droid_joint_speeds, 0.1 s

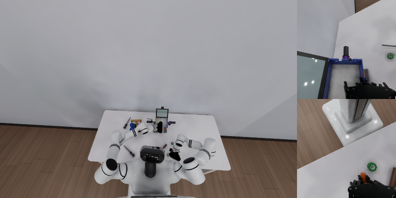R joints 32 78 -149 -105 55 67 -84, 201 -237 41, -3 1 -100, 50 86 -1, 14. L joints -64 -112 128 72 -42 -48 30, 420 -131 170, 39 -53 -75, -87 5 -49, 3. Camera -102 11 1281, 63 -1 -78, -1 -100 0

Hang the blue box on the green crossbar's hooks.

[0.00, 0.00, 0.00, 0.00, 0.00, 0.00, 0.00, 1.00, 0.06, -0.11, 0.07, -0.17, 0.16, 0.19, 0.03, 1.00]
